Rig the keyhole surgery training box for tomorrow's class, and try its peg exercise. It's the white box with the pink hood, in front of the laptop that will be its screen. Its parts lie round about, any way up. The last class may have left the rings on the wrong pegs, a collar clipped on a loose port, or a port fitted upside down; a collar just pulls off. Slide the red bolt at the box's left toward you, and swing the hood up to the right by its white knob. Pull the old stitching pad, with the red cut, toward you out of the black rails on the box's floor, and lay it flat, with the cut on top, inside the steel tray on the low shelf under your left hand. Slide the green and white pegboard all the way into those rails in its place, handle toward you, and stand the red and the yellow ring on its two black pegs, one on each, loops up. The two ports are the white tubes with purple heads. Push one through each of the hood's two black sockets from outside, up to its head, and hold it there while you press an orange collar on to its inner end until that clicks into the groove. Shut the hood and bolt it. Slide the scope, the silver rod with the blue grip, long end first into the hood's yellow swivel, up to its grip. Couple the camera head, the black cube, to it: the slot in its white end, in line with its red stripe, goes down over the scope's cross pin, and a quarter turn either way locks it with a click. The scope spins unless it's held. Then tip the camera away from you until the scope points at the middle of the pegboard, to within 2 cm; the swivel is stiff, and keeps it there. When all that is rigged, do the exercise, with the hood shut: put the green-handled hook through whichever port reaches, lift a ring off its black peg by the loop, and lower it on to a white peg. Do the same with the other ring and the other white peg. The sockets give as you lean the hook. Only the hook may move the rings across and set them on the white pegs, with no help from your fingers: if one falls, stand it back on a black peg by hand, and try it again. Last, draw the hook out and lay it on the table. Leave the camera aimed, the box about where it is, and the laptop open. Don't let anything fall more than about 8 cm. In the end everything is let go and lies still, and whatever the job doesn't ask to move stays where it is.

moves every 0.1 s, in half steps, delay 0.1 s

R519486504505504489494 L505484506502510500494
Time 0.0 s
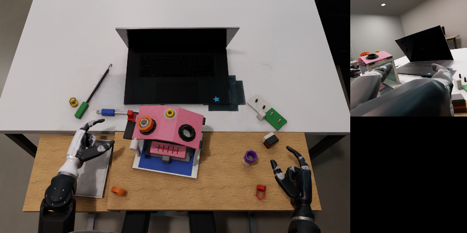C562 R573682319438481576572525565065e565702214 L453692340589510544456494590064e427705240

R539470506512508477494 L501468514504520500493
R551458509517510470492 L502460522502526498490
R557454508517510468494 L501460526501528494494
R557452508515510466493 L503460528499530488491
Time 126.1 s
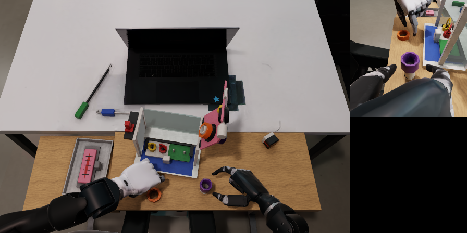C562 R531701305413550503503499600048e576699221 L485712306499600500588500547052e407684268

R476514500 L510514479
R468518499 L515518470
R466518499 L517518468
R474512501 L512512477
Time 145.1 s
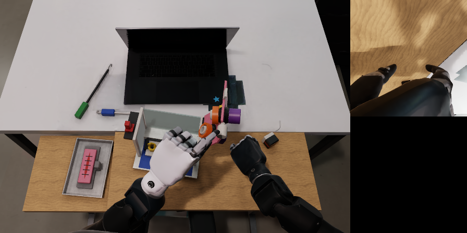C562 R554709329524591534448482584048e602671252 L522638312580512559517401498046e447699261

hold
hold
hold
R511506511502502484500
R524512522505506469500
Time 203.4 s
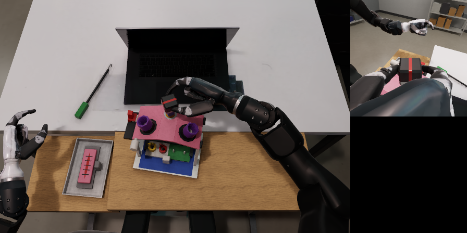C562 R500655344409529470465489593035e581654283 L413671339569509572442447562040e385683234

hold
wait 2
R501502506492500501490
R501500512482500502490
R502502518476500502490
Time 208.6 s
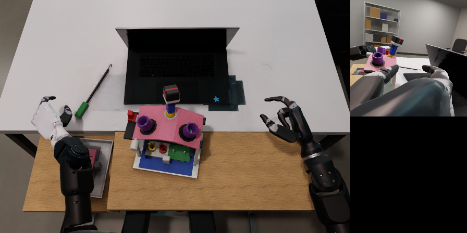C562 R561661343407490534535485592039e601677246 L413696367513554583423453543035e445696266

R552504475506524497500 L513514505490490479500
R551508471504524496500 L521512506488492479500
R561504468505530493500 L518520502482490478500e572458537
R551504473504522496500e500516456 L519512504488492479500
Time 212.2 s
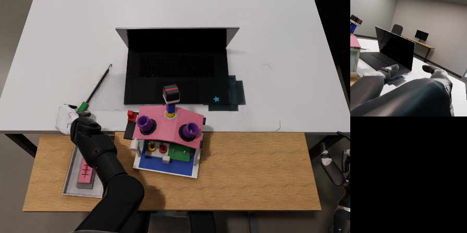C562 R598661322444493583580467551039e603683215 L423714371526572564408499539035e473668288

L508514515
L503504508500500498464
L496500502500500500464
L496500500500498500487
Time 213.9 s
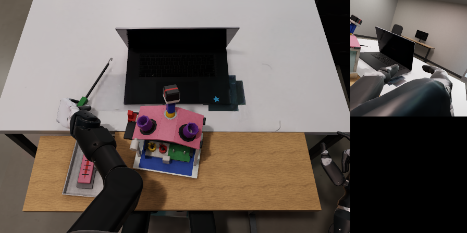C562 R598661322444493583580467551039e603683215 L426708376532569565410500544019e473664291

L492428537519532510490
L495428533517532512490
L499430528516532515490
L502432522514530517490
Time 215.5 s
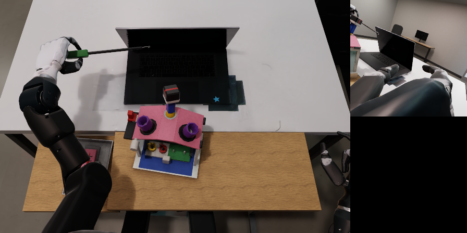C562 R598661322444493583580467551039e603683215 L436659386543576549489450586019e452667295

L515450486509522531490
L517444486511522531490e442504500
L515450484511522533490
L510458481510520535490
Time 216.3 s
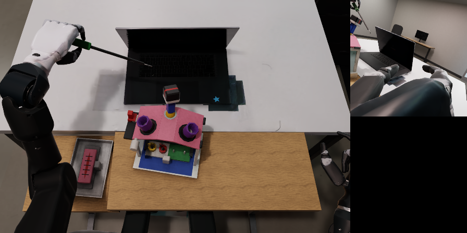C562 R598661322444493583580467551039e603683215 L444640379523583550539445574019e430664295

L515458470514520535490
L513460469514520535490
L515458468513522533490e425456494
L516456464513522533490
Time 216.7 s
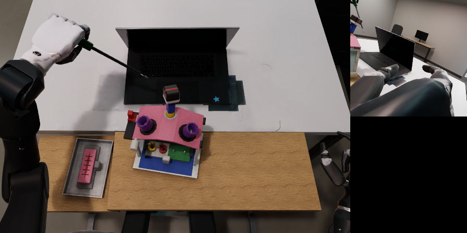C562 R598661322444493583580467551039e603683215 L448634373512583554561451562019e417658294

L516454462515522533490
L520452456517524530490
L519454452515524529490
L521456446515526527490
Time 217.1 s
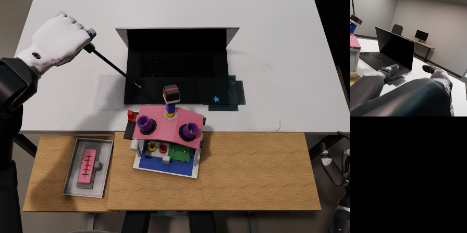C562 R598661322444493583580467551039e603683215 L452626365505580560579460547019e404648292

L522456441517526526490
L510472463512516517490
L512476459509516513490e458448478
L519478452507520511490e457446474
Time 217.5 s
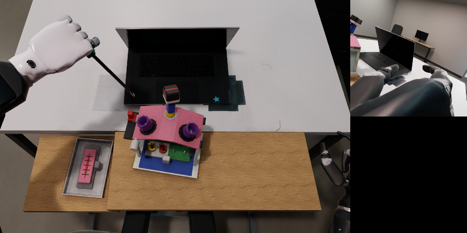C562 R598661322444493583580467551039e603683215 L456620356505576565589467531019e395638288

L519476450507520511490
L507480471507512505490
L510488475504512502490e476466480
L513496473502512500490e476466478
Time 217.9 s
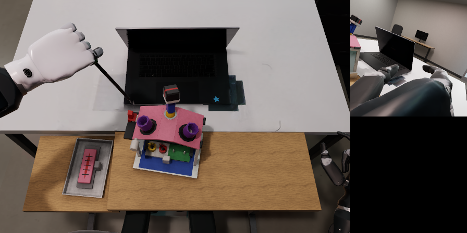C562 R598661322444493583580467551039e603683215 L459618349509573567593470520019e390631285

L509492473502510500490
L510492477502508500490
L510494481500508500490
L510494483500508498490e484468484
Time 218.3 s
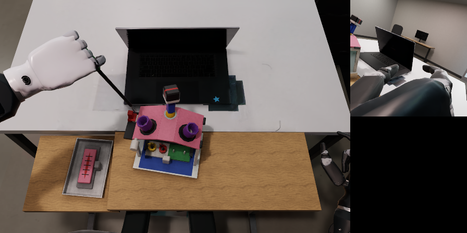C562 R598661322444493583580467551039e603683215 L461617345512573567594471516019e387628282

L509494485502508498490e480462480
L503494486
L504494483500506500490
L505494487
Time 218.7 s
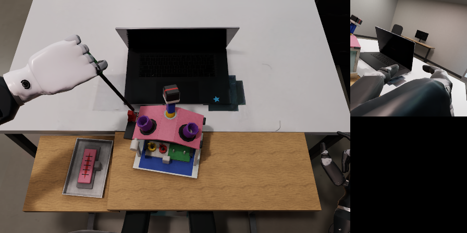C562 R598661322444493583580467551039e603683215 L462616342515573567595470511019e385623280

L502496496e493482491
L502496498e493482493
L500496498
L502494498
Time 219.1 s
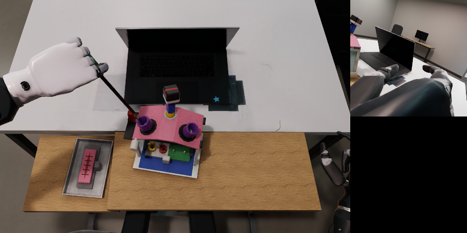C562 R598661322444493583580467551039e603683215 L463616341516573567595471510019e384621279

L502496498
hold
hold
hold
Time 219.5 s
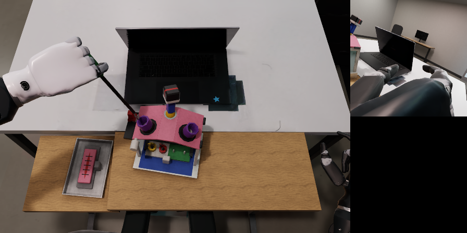C562 R598661322444493583580467551039e603683215 L463616341516573567595470510019e384621279

hold
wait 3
L506514497500502500490
L514528497500504498490
L514542497
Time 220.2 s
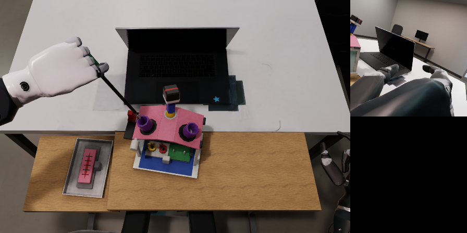C562 R598661322444493583580467551040e603683215 L463616340518572567595469508019e384621279

L514546499e496504496
L516552498e498502496
L516558498
L522566496
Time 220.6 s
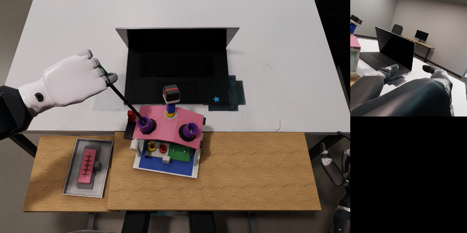C562 R598661322444493583580467551040e603683215 L466624340519572567594468508019e383624279

L525578493
L519558494
L518558494e507520505
L524564496e509526507
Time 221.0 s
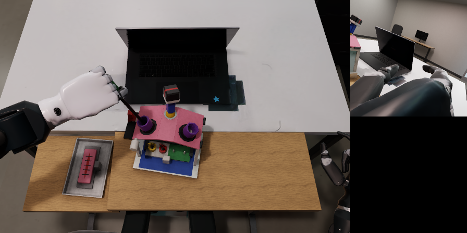C562 R598661322444493583580467551040e603683215 L470636340518572567595469508019e385629280

L534554503491504515490
L543536512483506526490
L544512520485504528490
L540506516488504525490
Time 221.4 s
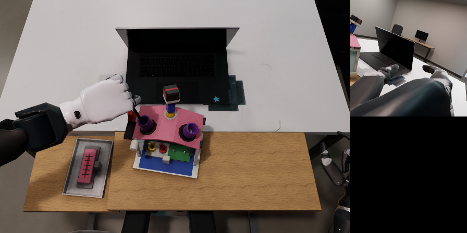C562 R598661322444493583580467551040e603683215 L476644341512578561597479508019e390629285

L533510511492504521490
L523512508494502517490e532464523
L517516504493500513490e524464516
L513512505495500511490
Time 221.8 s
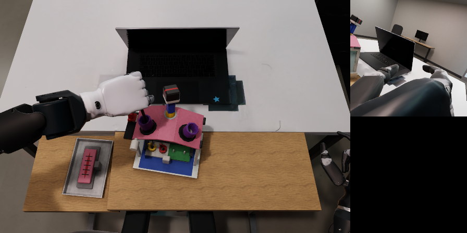C562 R598661322444493583580467551040e603683215 L481647342502583555599492508019e397624291

L513510505497500510490
L510512503497500510490
L510514501495502511490
L510514503495502509490e519474508
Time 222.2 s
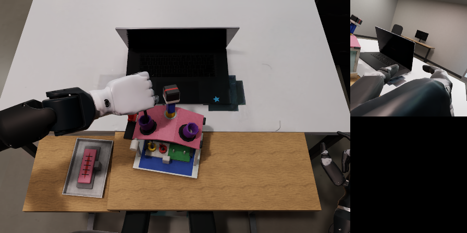C562 R598661322444493583580467551040e603683215 L484649343498584554600498508019e401620293

L506510501497500506490e513478505
hold
hold
hold
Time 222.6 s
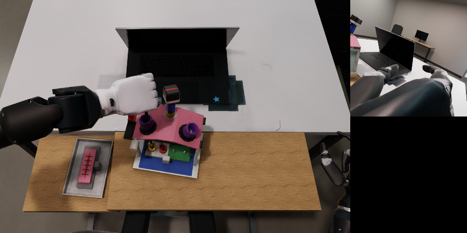C562 R598661322444493583580467551040e603683215 L485650343495585552600501507019e402618294

hold
L501510494504500502490
L503518488510500503490
L504526483512502503490
L502530482510502503490
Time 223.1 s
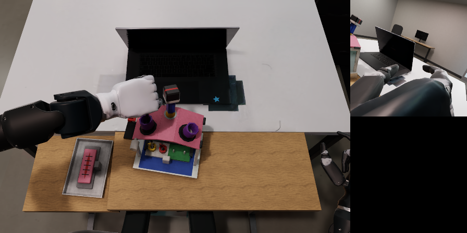C562 R598661322444493583580467551040e603683215 L485651342494583556600502508019e402619294

L500526484510500503490
L500520484512500503490
L500512484512500503490
L500506484512502503490
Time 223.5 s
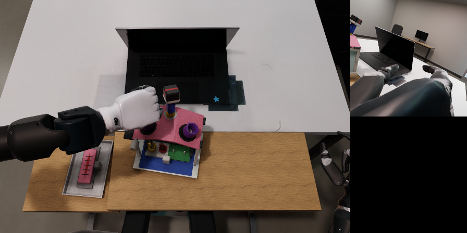C562 R598661322444493583580467551040e603683215 L485655339493577563600503508019e401622294

L501496488512502501490
L499488490510500501490
L500480496506500499490
L500474500
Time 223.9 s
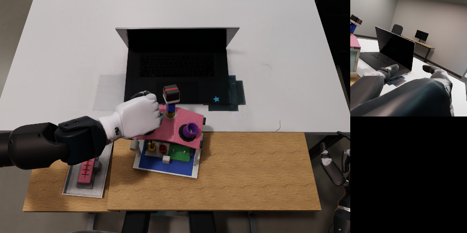C562 R598661322444493583580467551040e603683215 L485655337492573568600503508019e401623293

L498470502
L498466502
L498464504
L498464504500500498490
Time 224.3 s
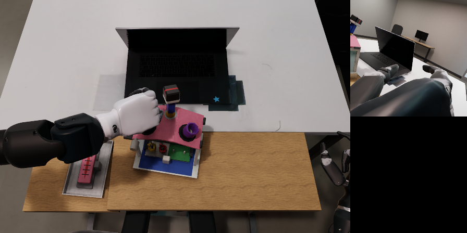C562 R598661322444493583580467551040e603683215 L485651337493573568600503508019e401620293

L500476502
L500486502
L500494500
hold
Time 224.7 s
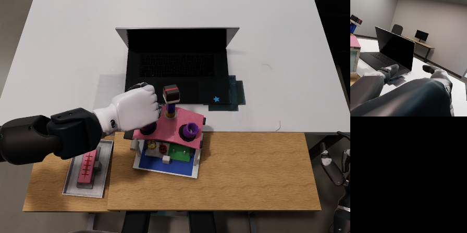C562 R598661322444493583580467551040e603683215 L485647338493574567600502508019e400618293

hold
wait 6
L495498492508500497490
L490498485515500492490
L488500477519500490490
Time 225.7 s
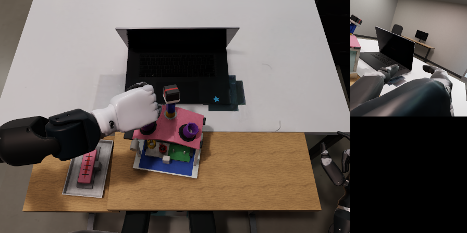C562 R598661322444493583580467551040e603683215 L485646337494571570600501508019e399619292

L485508473517500490490
L485510473515498490490
L485510475515498488490
L484512480513498487490
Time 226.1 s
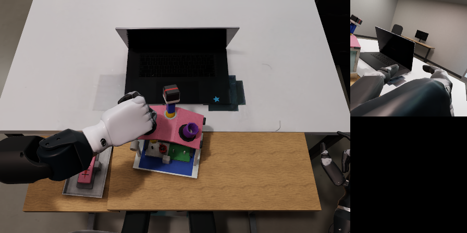C562 R598661322444493583580467551040e603683215 L482645333498561579599492508019e395624289

L480516482511498485490
L477518488506498481490
L475520490502498480490e468564465
L473522495502498480490e470568463
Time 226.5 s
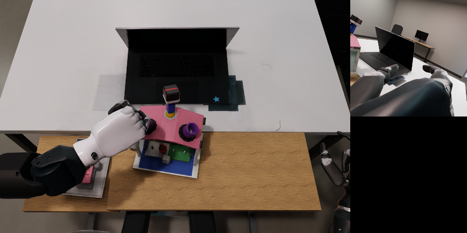C562 R598661322444493583580467551040e603683215 L479646331504554584598480508019e390631285

L474524497500500478490
L474526499498500478490
L474524501498500480490e478556460
L478526504494500481490e482560462
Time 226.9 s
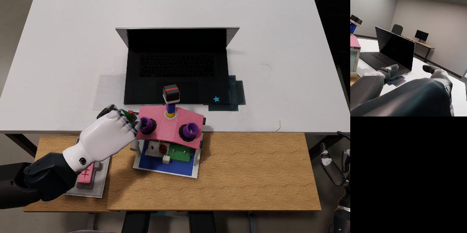C562 R598661322444493583580467551040e603683215 L475648330513552584594466507019e385641279

L479526506494502479490
L481528508492502479490
L481530508492502481490
L483526512490504483490e495542472
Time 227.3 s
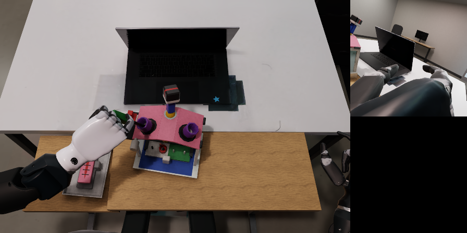C562 R598661322444493583580467551040e603683215 L472652331522552583588453506019e383649273

L485524514488506483490e497540474
L488524517486508483490
L492524517486508485490
L494520519485510489490
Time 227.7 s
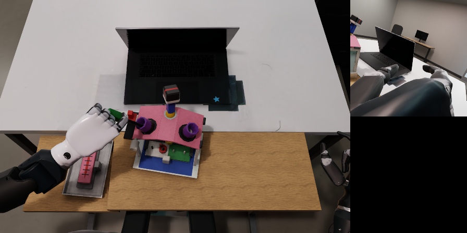C562 R598661322444493583580467551040e603683215 L469655334532555577582443506019e382654269

L496518519485512491490
L497510512492506497490
L501506512492506499490
L503506512488508499490
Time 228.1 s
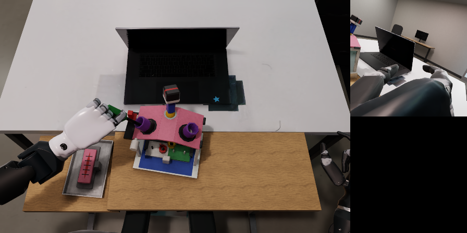C562 R598661322444493583580467551040e603683215 L468657337539559570580440506019e382654270

L501506514490508501490
L501504514490508501490
L502504516488510499490
L503504514490508499490
